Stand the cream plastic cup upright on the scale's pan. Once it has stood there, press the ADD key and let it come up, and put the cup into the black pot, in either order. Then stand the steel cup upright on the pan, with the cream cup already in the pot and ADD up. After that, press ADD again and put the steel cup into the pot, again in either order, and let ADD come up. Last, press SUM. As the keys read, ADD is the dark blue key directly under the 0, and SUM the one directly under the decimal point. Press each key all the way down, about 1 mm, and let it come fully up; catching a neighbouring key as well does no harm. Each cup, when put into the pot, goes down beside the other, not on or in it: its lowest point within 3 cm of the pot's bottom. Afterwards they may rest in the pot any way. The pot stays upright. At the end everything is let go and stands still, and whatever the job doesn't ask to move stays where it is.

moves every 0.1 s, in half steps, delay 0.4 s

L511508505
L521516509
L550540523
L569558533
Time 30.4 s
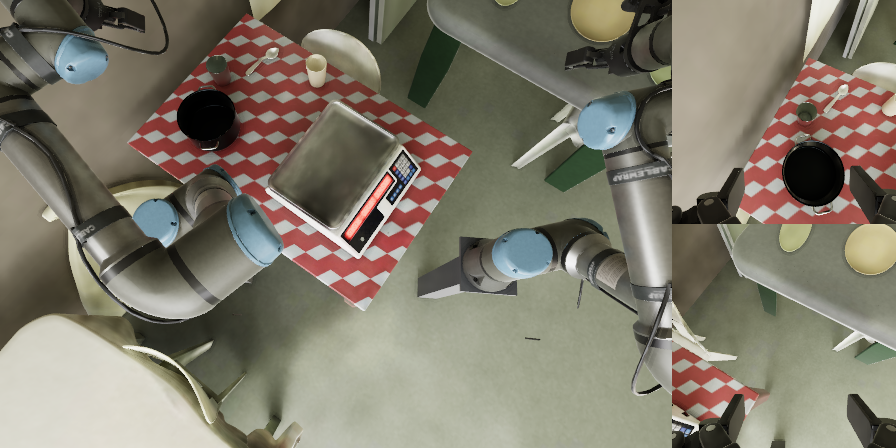C575 R637675384505589545600500490087 L389671405505587549599500490088

L599580545498502500500
L612590549494504501500
L623598554488512504500
L623598554483518506500
L623598554477524509500
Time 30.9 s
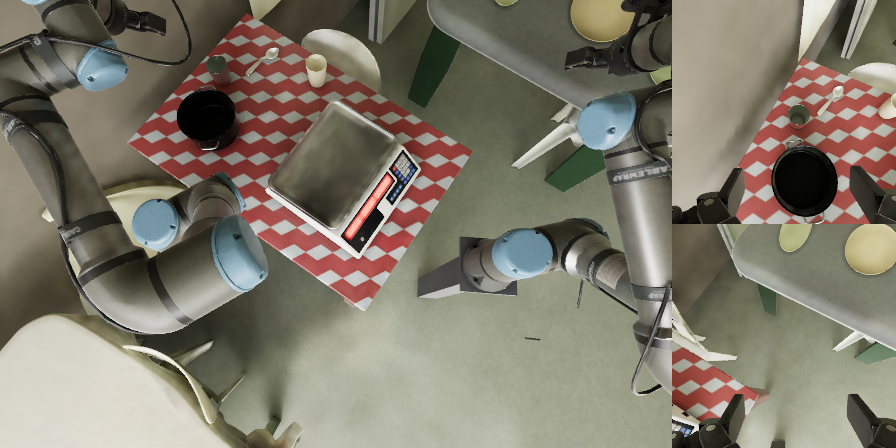C575 R637675384505589545600500490087 L401680411505587549599501490088

L622598552473526510500
L622596552471530510500
L622596552469532510500
L623598554469532512500
L623598554469532512500
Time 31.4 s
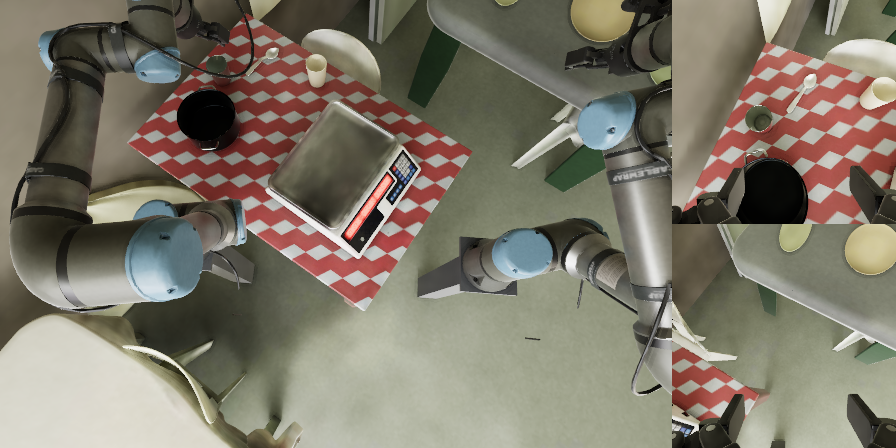C575 R637675384505589545600500490087 L429703423506593535597503475088

L622598552471528510500
L620596552473526510500
L620598552481520507500
L621598554487516506500
L610588547492508503500
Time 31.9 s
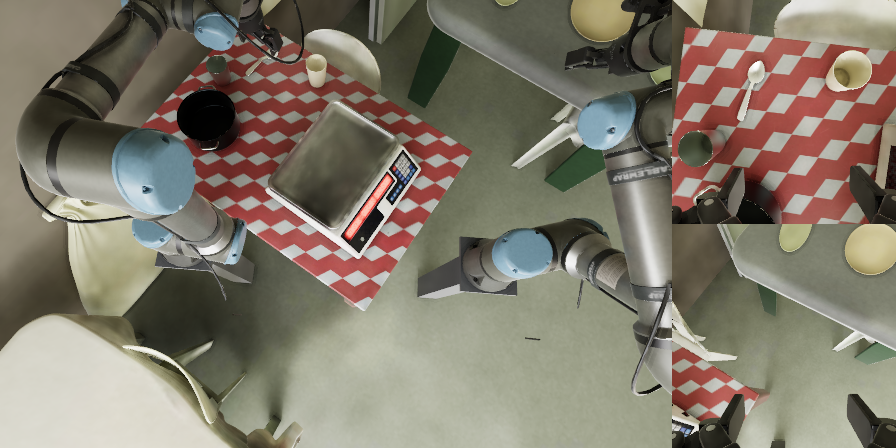C575 R637675384505589545600500490087 L457725435503599511587502452088

L597576543
L565552529
L543536520
L519516507
L508508503
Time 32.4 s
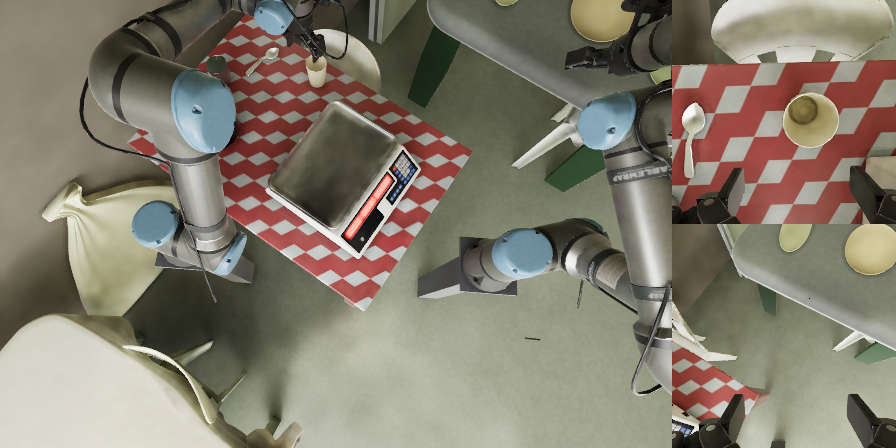C575 R637675384505589545600500490087 L482745446500600500582500442088

hold
hold
hold
L500516498
L499530496
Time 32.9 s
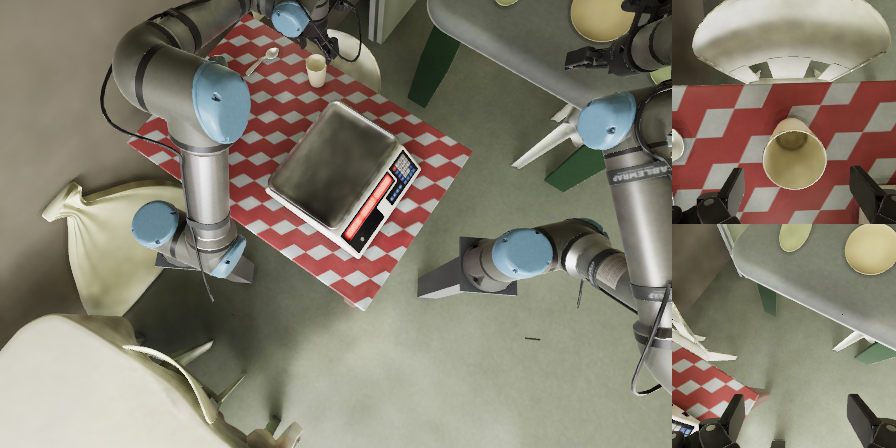C575 R637675384505589545600500490087 L488749448500600500582500442088

L497552494
L497562496
L500558498
L500544498
L500522498500500500460
L500510498500500500460
L500502500500500500460
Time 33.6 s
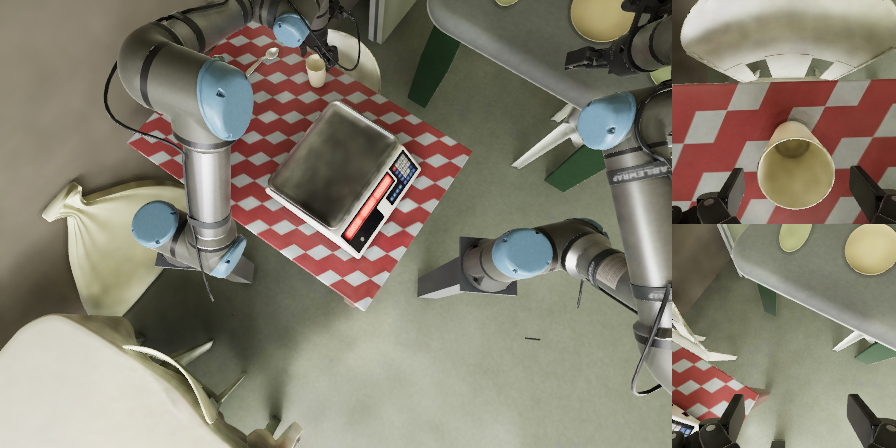C575 R637675384505589545600500490087 L487760448500600500582500442088

L500502500500500500460
L500502500500500500460
L500502500500500500460
L500486500500500500460
L500472498
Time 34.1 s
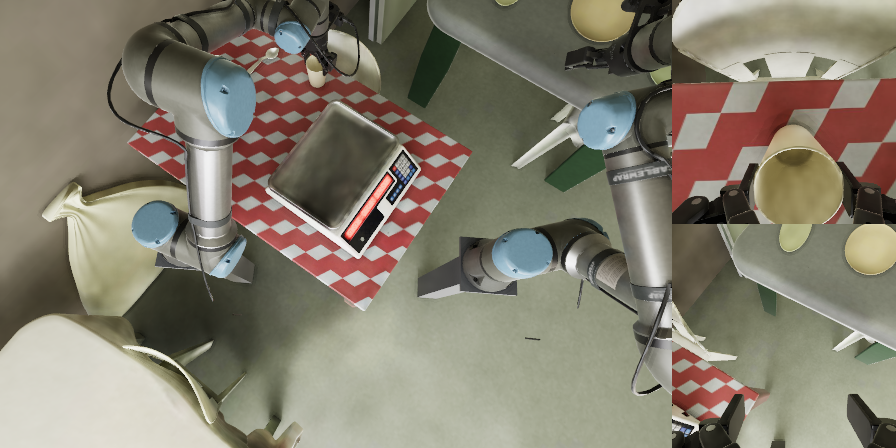C575 R637675384505589545600500490087 L487762448500600500582500442066

L499428496
L501394496
L509360475
L514350454
L524362414
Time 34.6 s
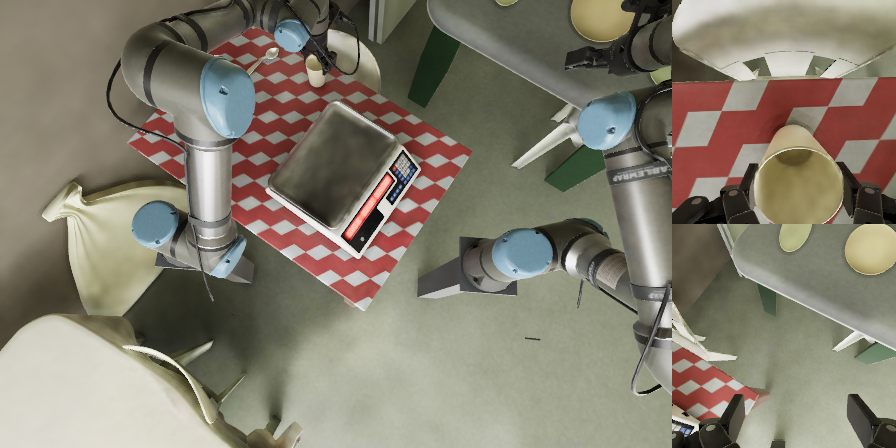C575 R637675384505589545600500490087 L487759447500600499582500442066

L531384389
L539428357
L539456347
L542486339
L542494339
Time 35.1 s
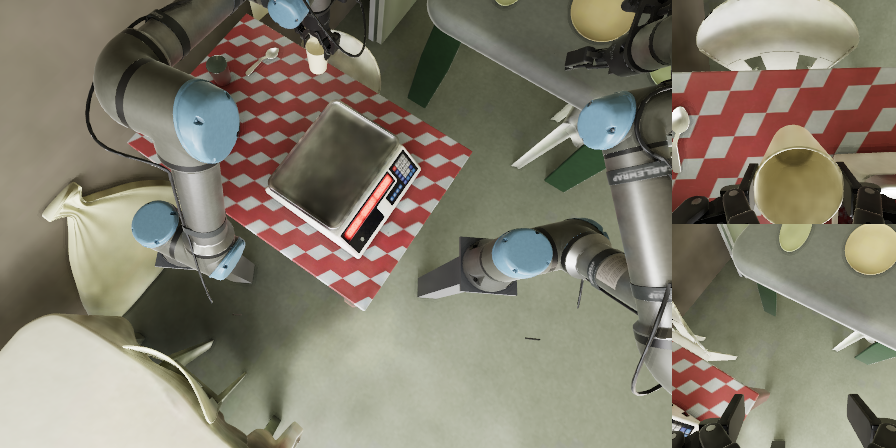C575 R637675384505589545600500490087 L491729434500600500582500442066

L542500339
L542500339
L538516353
L536532366
L522548412
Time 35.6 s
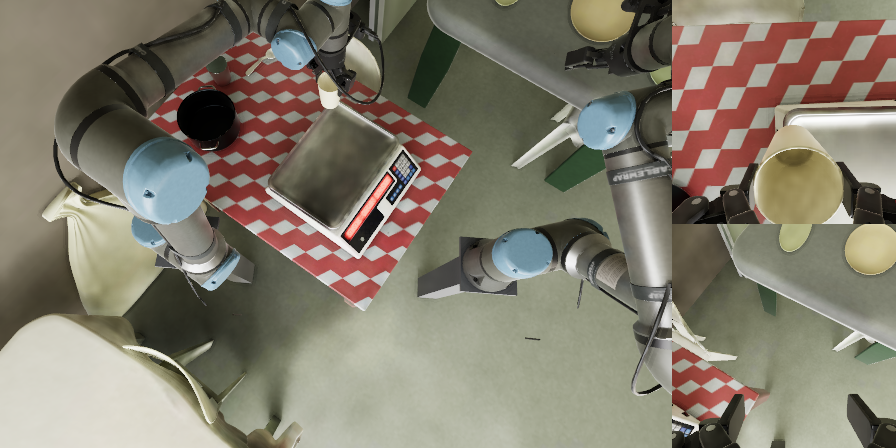C575 R637675384505589545600500490087 L500725398500600500582500442066

L515550447
L504540483
L503530492
L502514498500500500522
L502506500500500500522
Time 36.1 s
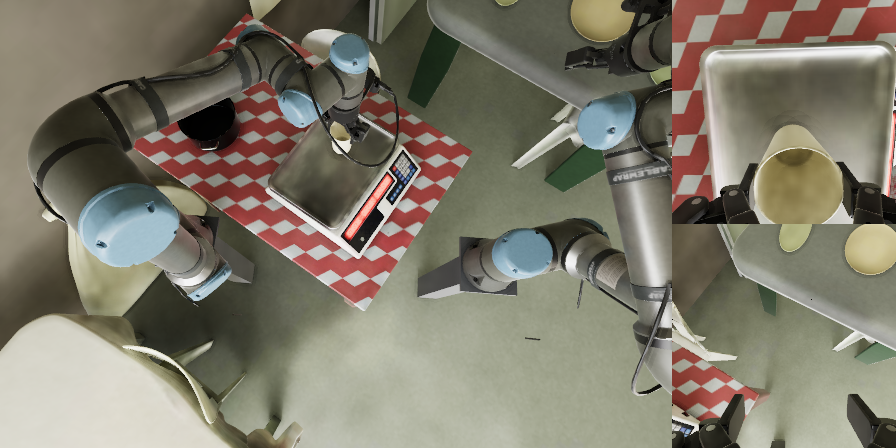C575 R637675384505589545600500490087 L507733372500600500582500442066

L500500498500500500522
L500500500500500500516
hold
hold
hold
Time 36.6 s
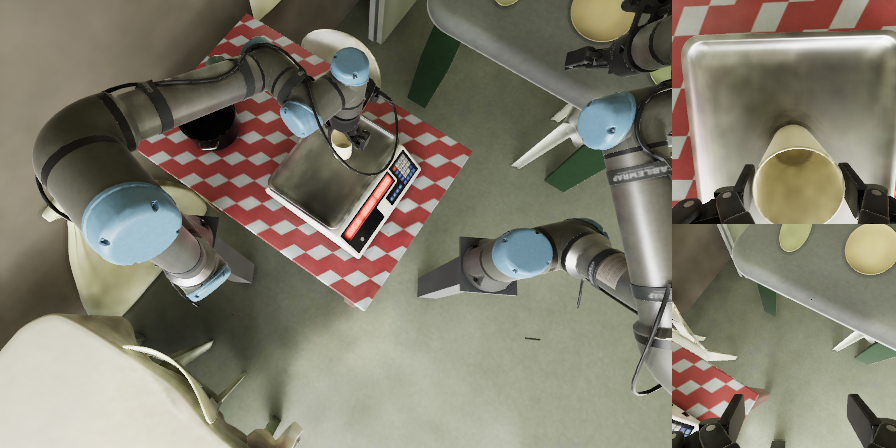C575 R637675384505589545600500490087 L507737371500600500582500442085

L500484500
L500470500
L506432499
L512404498
L531400492502500500460
L544418486504502501460
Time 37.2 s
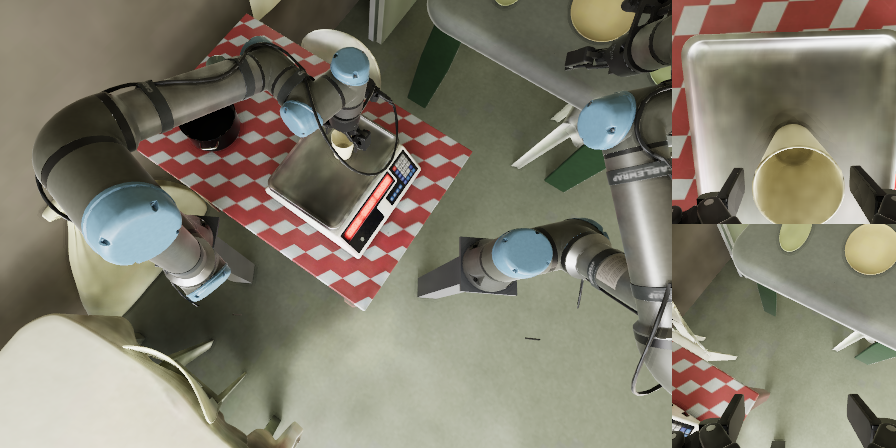C575 R637675384505589545600500490087 L507735371500600500582500442088

L572468478508504503460
L586508476511504505460
L603564472517506508460
L609592471523508509460
L613614468528510510464
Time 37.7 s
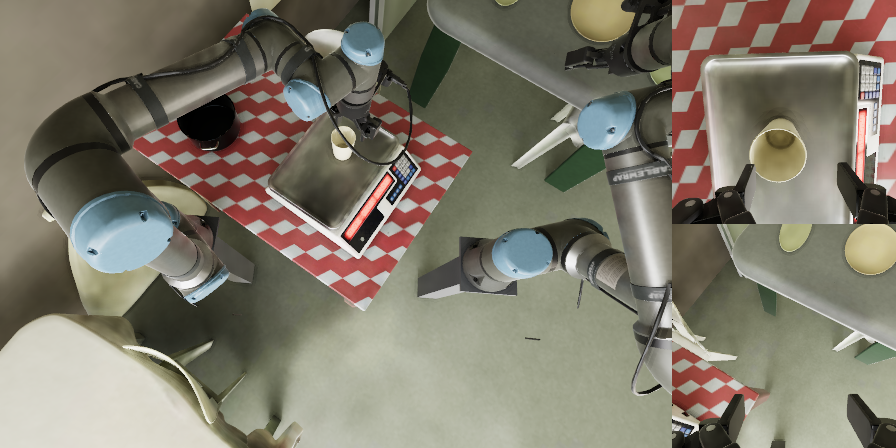C575 R637675384505589545600500490087 L515716369499600502581502442056

L611616469528510510480
L609618469523508509494
L609620469519506507500
L597608472511504505500
L588594476506502503500
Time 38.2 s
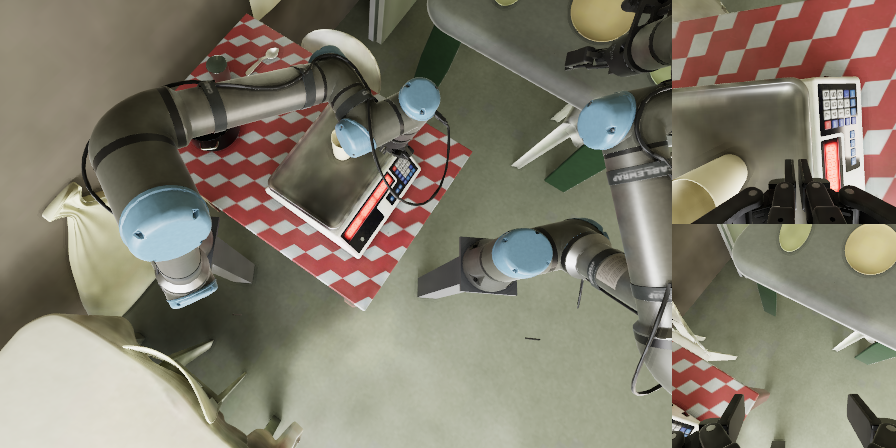C575 R637675384505589545600500490087 L539736362493598520577518438001

L558564484
L539544489
L516520496
L508510497
hold
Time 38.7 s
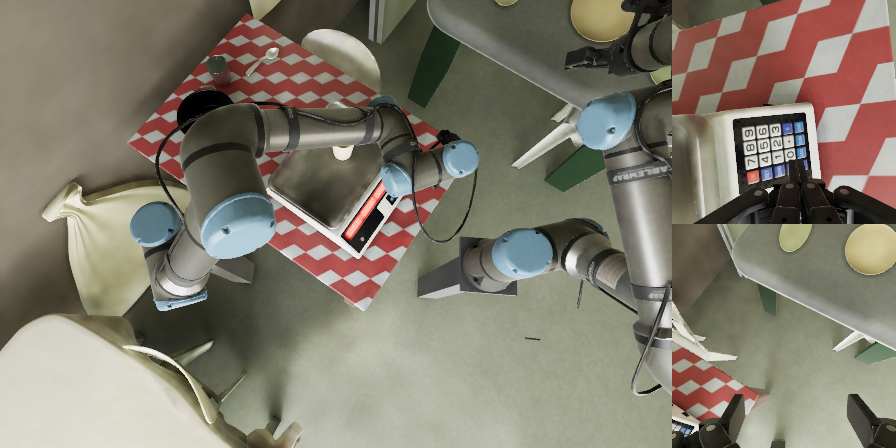C575 R637675384505589545600500490087 L561759356490595529574527438000

hold
L497514505
L491526509
L488534512
L487530510
L489522508
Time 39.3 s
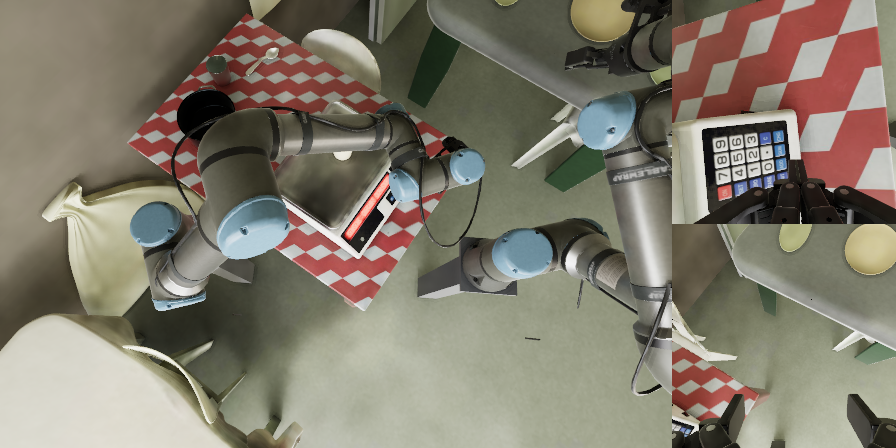C575 R637675384505589545600500490087 L563761356490595530574527438000

L491516507
L493512505
L493510505
L492510503
L495508505
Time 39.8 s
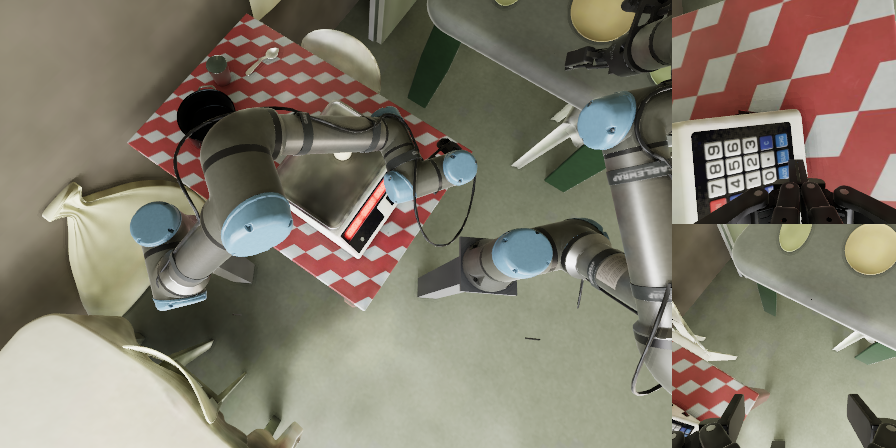C575 R637675384505589545600500490087 L560767357490595530574527438000

L496506503
L495506505
L494506503
L494506503
L494506503
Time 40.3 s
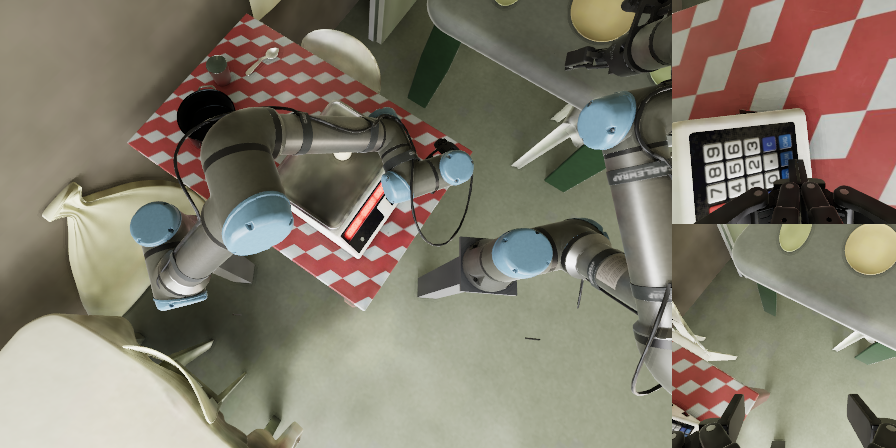C575 R637675384505589545600500490087 L560769358491595530574527438000

L494506503
L494506503
L494506503
L494506503
L494506503
L494506503
L494506503
L494506503
L494506503
L494506503
L500496498
L505484495
L513450490498500500540
L518422487498500500540
L513382490495498497540
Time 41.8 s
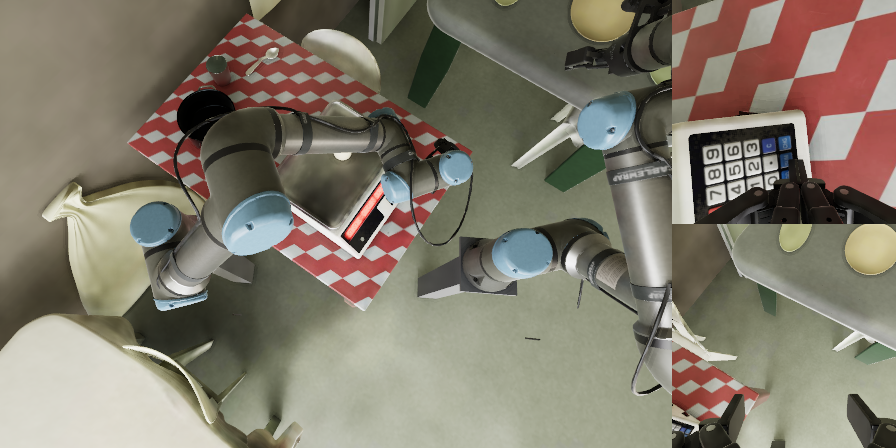C575 R637675384505589545600500490087 L560769358491595530574526438000

L505366495494496497540
L478366505489496493540
L461382511485494494540
L418406521481494491537
L391420529477492491524
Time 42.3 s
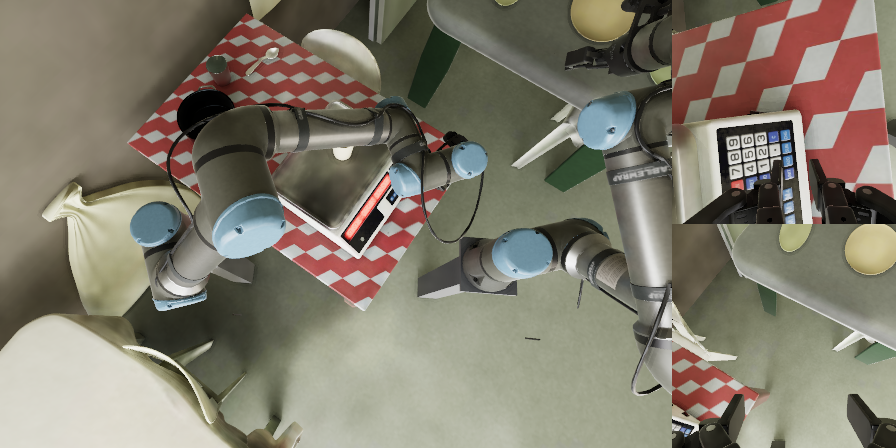C575 R637675384505589545600500490087 L562750356491596527575524438039

L364444537476492489512
L360456538477492491500
L356474536481492493500
L356478538483494494500
L373484534489496495500
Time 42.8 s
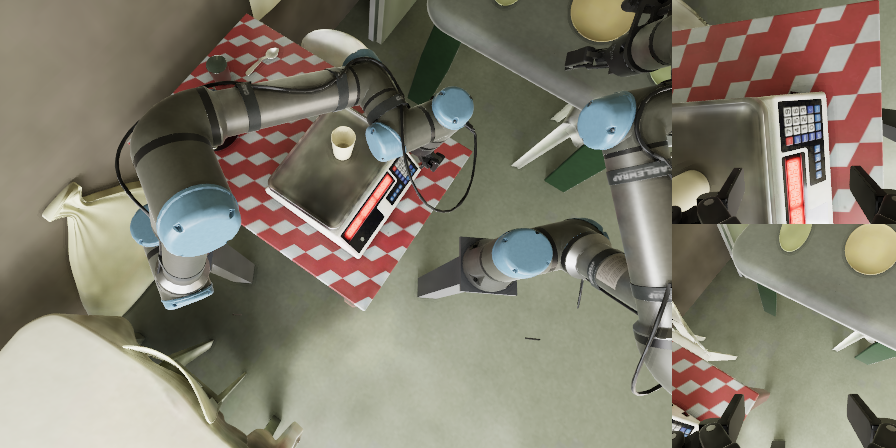C575 R637675384505589545600500490087 L544729361496599511579510440088

L391486529495500497500
L428490518
L451494513
L479496507
L490498503
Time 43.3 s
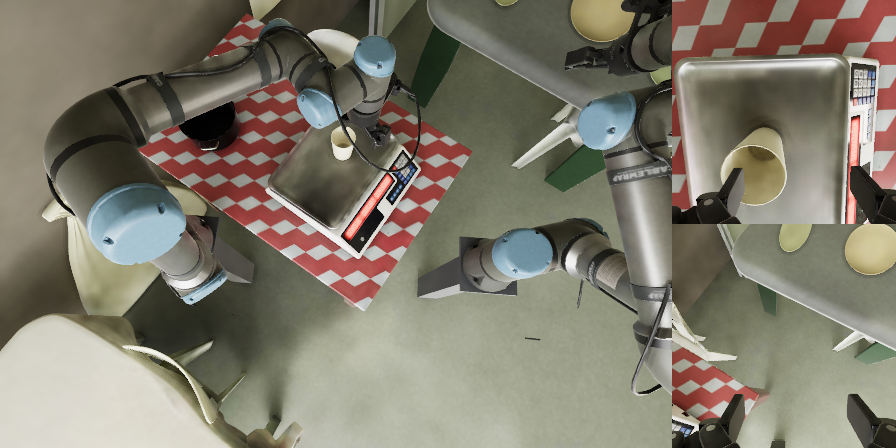C575 R637675384505589545600500490087 L514725369500600500582500442088

hold
hold
hold
L498514500
L498528500
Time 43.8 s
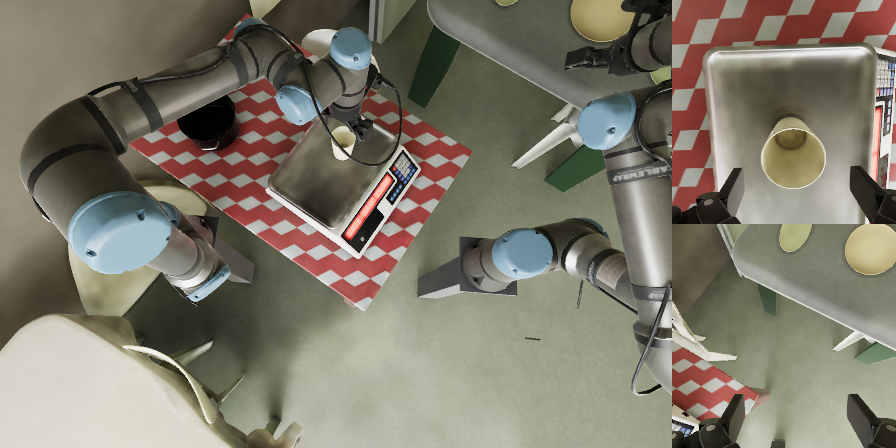C575 R637675384505589545600500490087 L508724371500600500582500442088

L498550500
L498560500
L498556500
L500544500
L500522500498500502460
L500512498498500502460
L500502498498500500460
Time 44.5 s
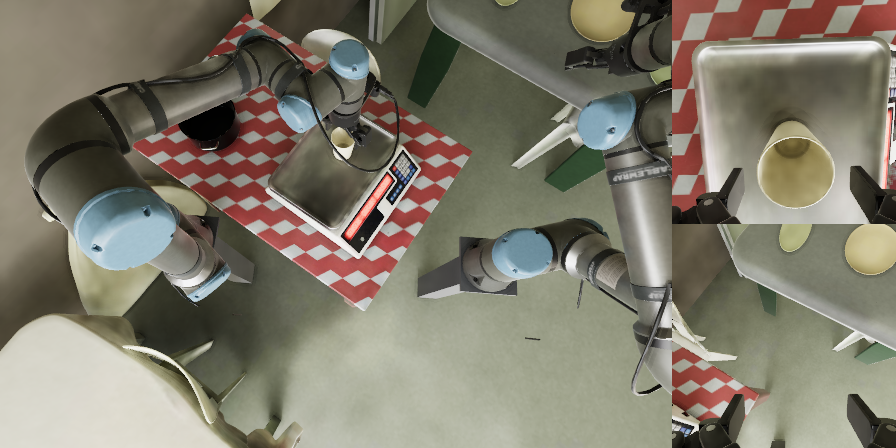C575 R637675384505589545600500490087 L507733371501600500582500442088

L500502500500500500460
L500502500500500500460
L498500500500500500460
L500502500500498500460
L500502498
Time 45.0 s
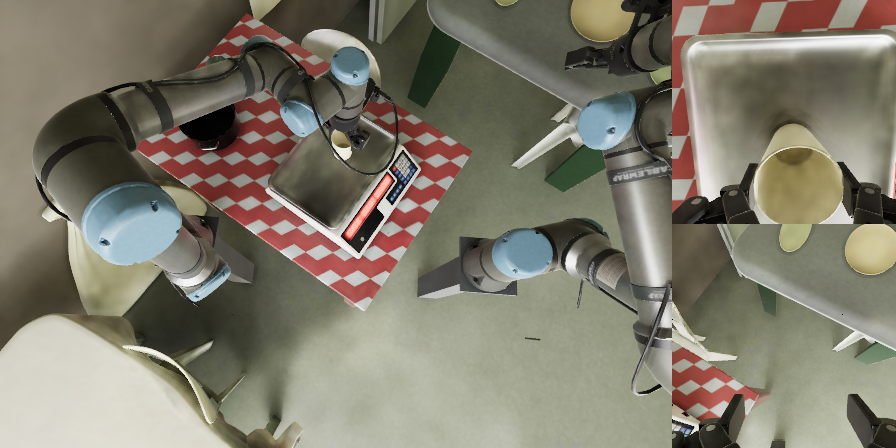C575 R637675384505589545600500490087 L507736371500600500582500442066

L498488498
L496474501
L479446509
L462428517
L420438533
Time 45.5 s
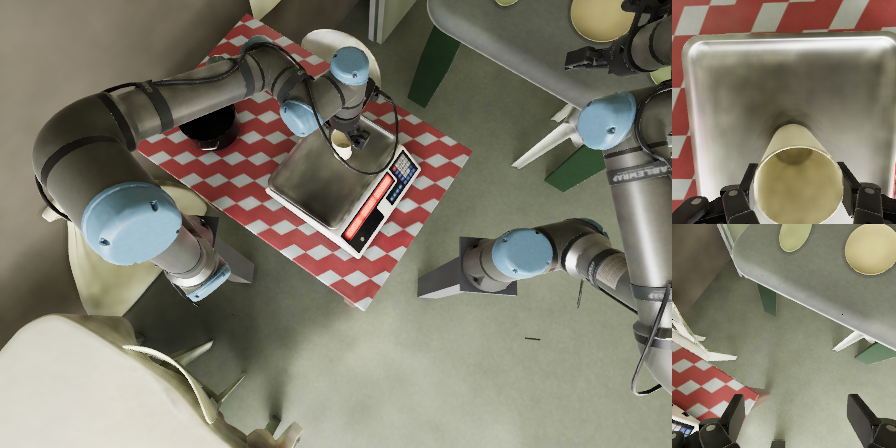C575 R637675384505589545600500490087 L507736371500600500582500443066

L391458545
L361490558
L355504558
L351518561
L353516561
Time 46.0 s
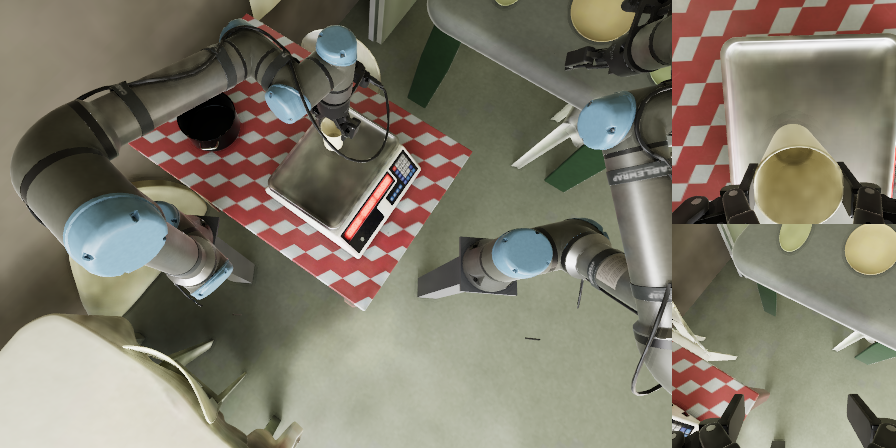C575 R637675384505589545600500490087 L495725376500600500582500443066

L351518561
L351518561
L351518561
L351518561
L351518561
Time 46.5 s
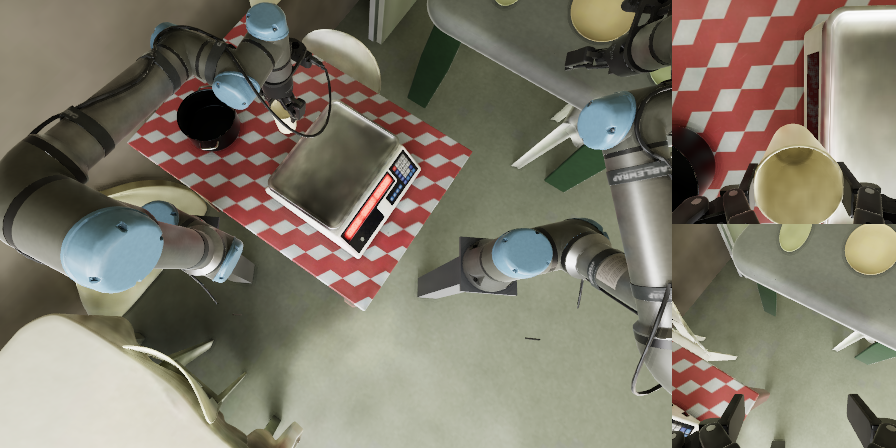C575 R637675384505589545600500490087 L461728389500600499582500443066

L351518561
L368514553
L383514546
L422510531
L446508522
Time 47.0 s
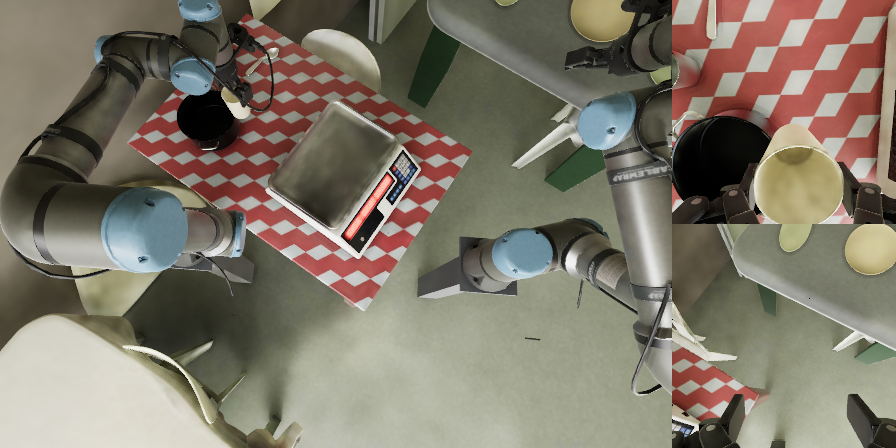C575 R637675384505589545600500490087 L427732403500600500582500443066

L479502511
L491500505
hold
hold
hold
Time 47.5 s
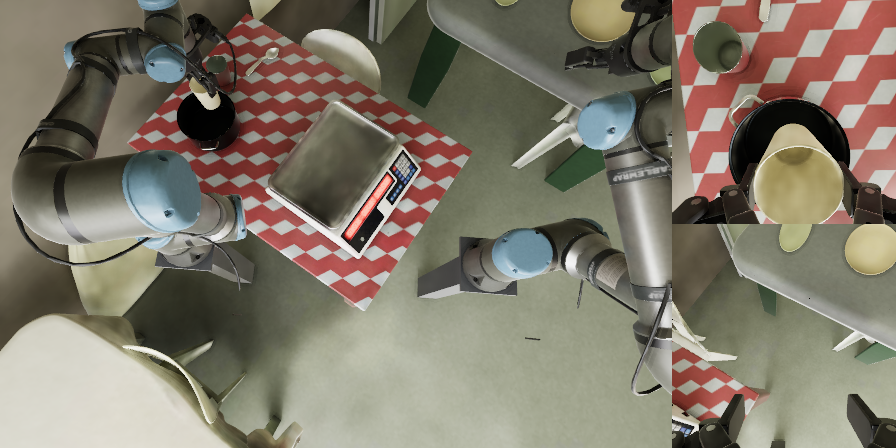C575 R637675384505589545600500490087 L410734410500600499582500443066

L501510504
L503522506
L505554505
L505576503
L502596500
L502596500
L502580498
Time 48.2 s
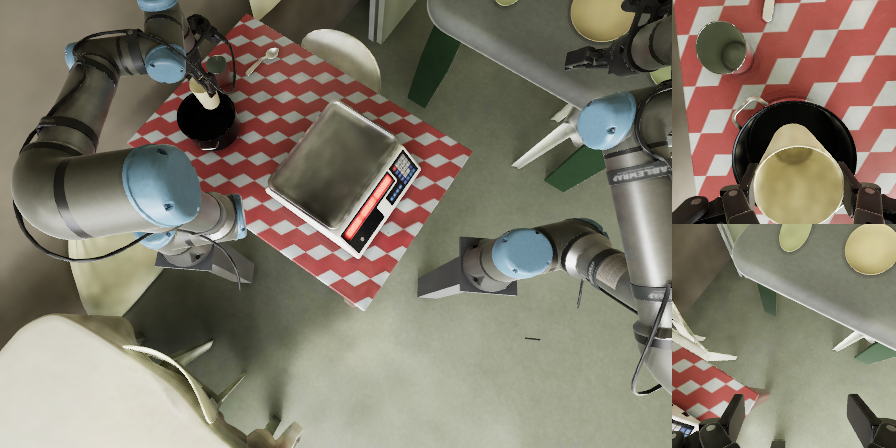C575 R637675384505589545600500490087 L410738411500600500582500443066

L500562500
L500540498
L500532498
L500516498500500500514
L500508500500500500512
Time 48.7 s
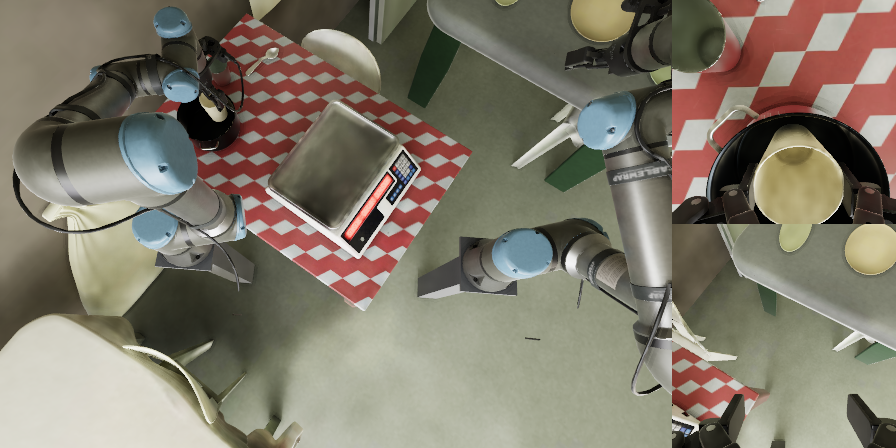C575 R637675384505589545600500490087 L410757411500600500582500443066

L500502500500500500512
L500500500500500500508
hold
hold
L500488500
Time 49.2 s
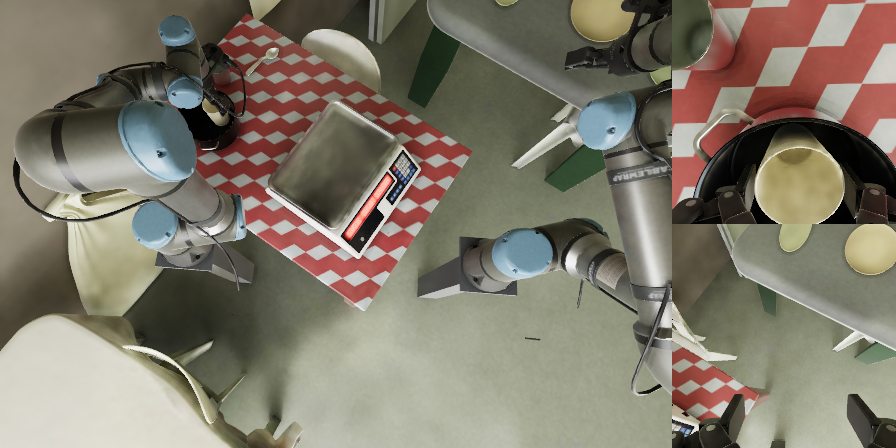C575 R637675384505589545600500490087 L410761411500600500582500443079

L500474500
L500446512500500500510
L497426523500500500510
L496438555500500500509
L495462577
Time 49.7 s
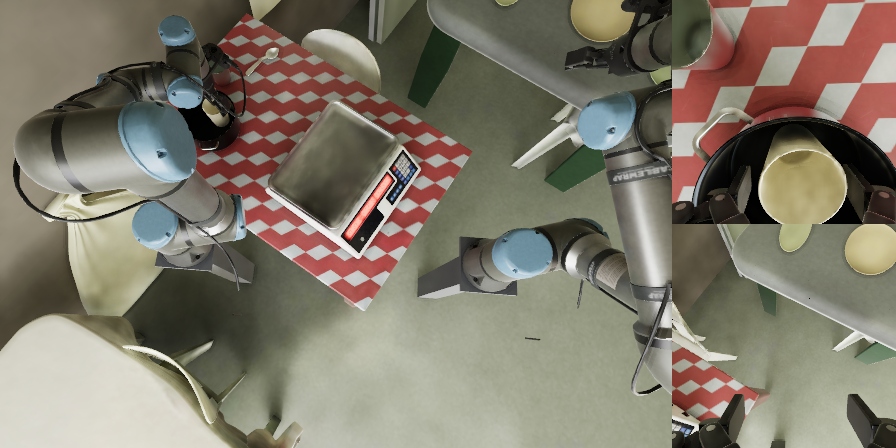C575 R637675384505589545600500490087 L410759411500600500582500443078

L492500614
L490516635
L488528633
L492524618
L493518580
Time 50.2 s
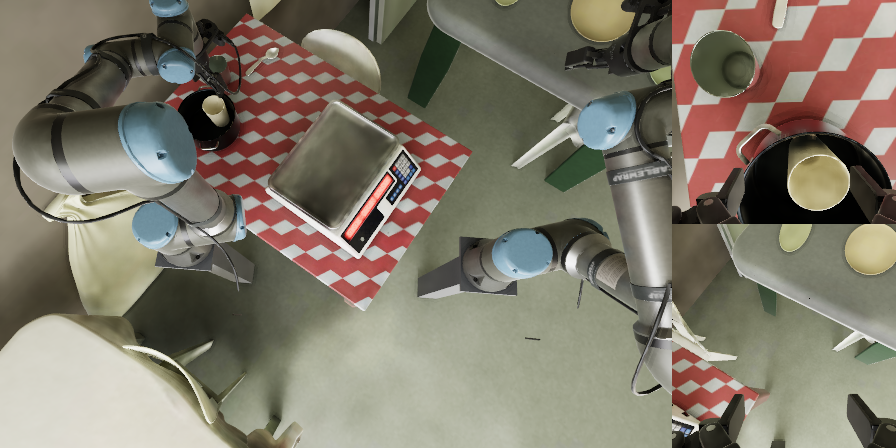C575 R637675384505589545600500490087 L409748424500600500582500443088

L497510555
L499506520
L499502510
hold
hold
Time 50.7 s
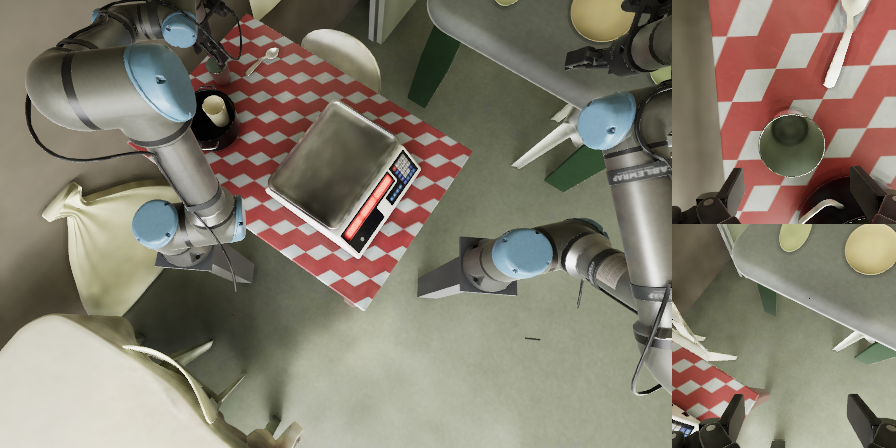C575 R637675384505589545600500490087 L407753448500600500582500443088

L504512501
L510526501
L510544501
L508556499
L502550500
L502540500
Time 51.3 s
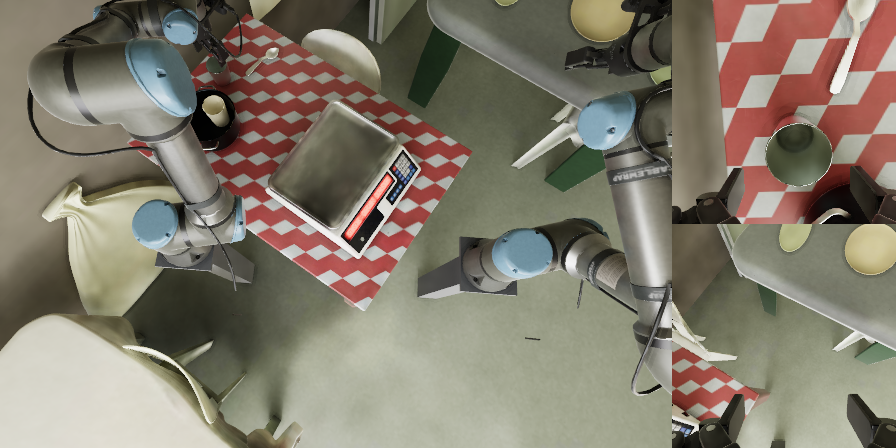C575 R637675384505589545600500490087 L408755449500600500582500443088

L500520500500500500460
L500512500500500500460
L500502498500500500460
L500502500500500500460
L500502498500500500460
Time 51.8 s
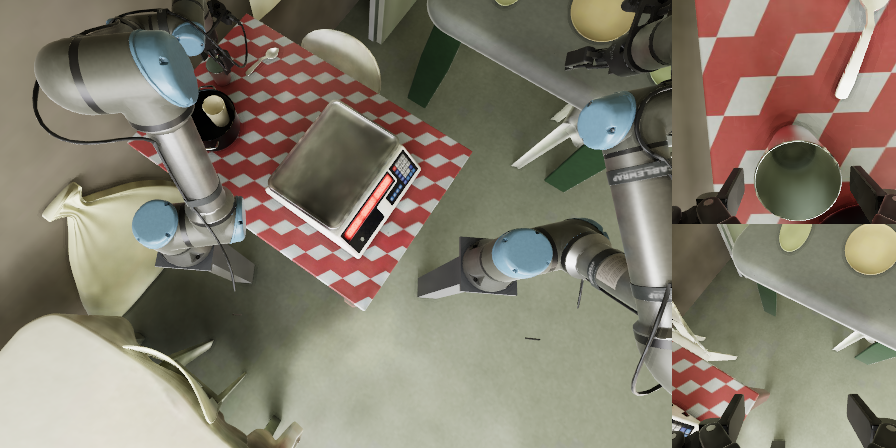C575 R637675384505589545600500490087 L409765449500600500582500443087

L500502498500500500460
L502488498500500500460
L502474498
L507434495
L511404492
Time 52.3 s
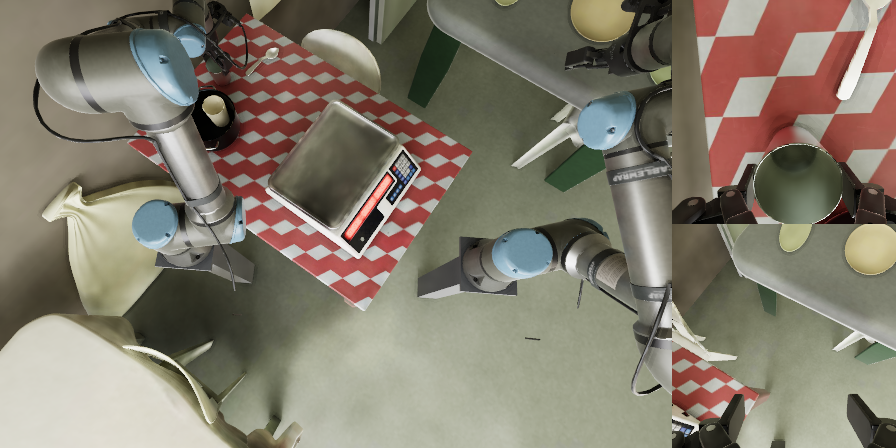C575 R637675384505589545600500490087 L409765449500600500582500443069

L535376473
L555368458
L588386433
L602408421
L620448407
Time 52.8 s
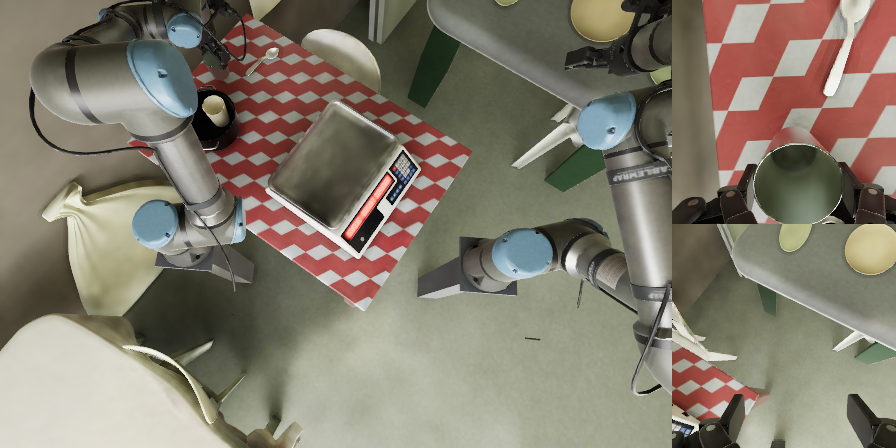C575 R637675384505589545600500490087 L411750447500600499582500443069

L624466402
L629486397
L627488398
L627492400
L627492400
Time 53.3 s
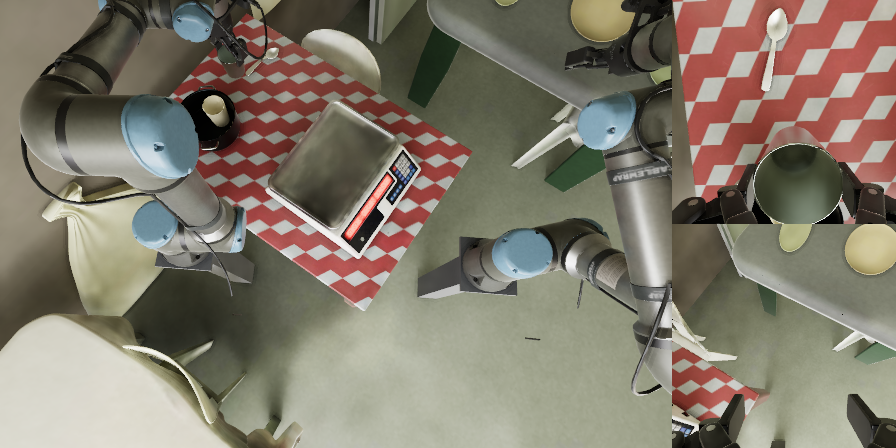C575 R637675384505589545600500490087 L434732429500600500582500443069

L629492397
L629492397
L627492398
L627490400
L627494400
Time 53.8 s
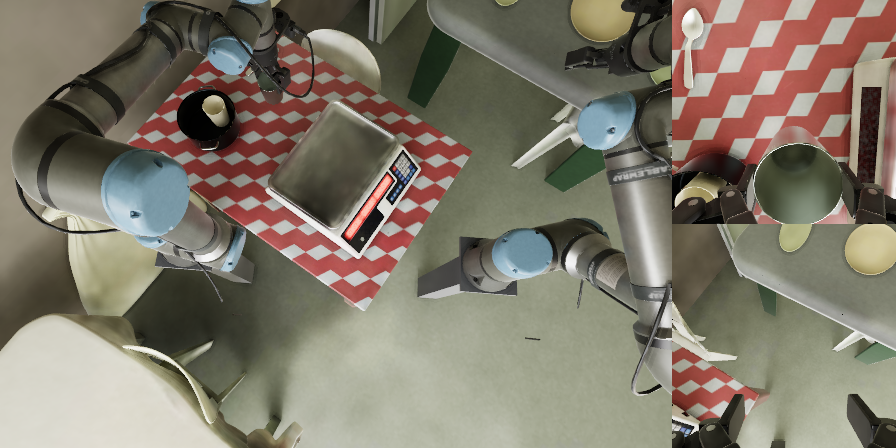C575 R637675384505589545600500490087 L464730406500600500582500443069

L629494399
L615512409
L602528419
L566546449
L540548470
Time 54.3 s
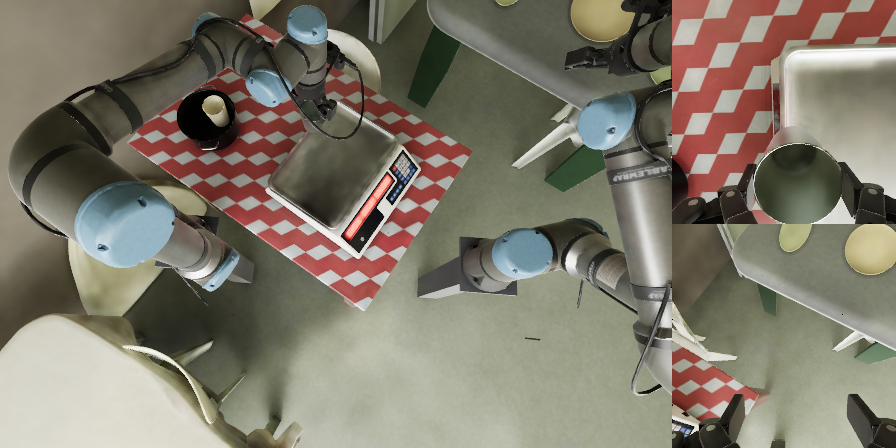C575 R637675384505589545600500490087 L493728383500600500582500443069

L513542490
L505532495
L500516498500502500520
L500506498500502500520
L500500498500500500520
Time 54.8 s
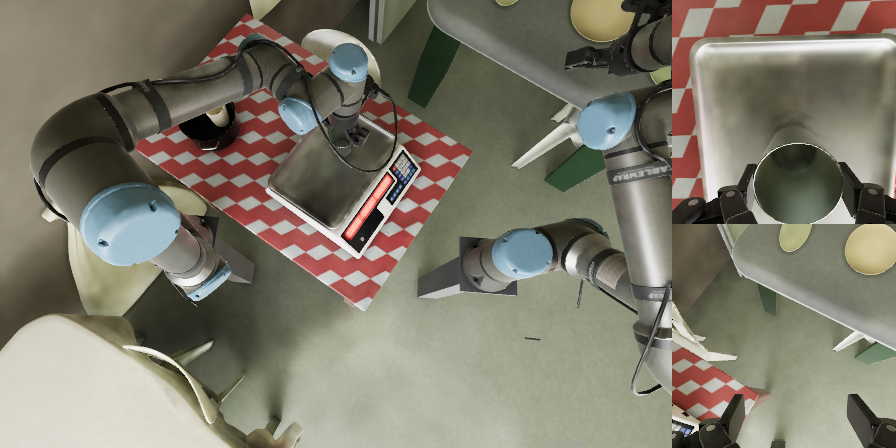C575 R637675384505589545600500490087 L507737371500600500582500443069

L500500500500500500514
hold
hold
hold
hold
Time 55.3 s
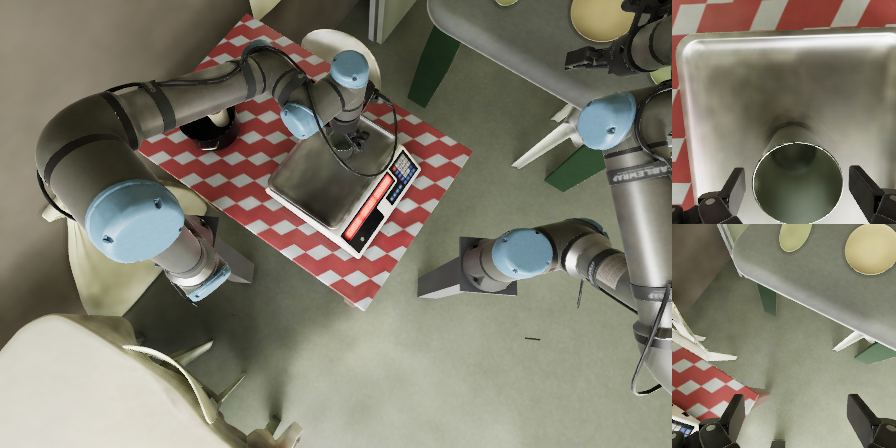C575 R637675384505589545600500490087 L507739371500600500582500442088

L502486500
L502470500
L516438496
L527416492
L560430482504500501460
L582460477506502501460
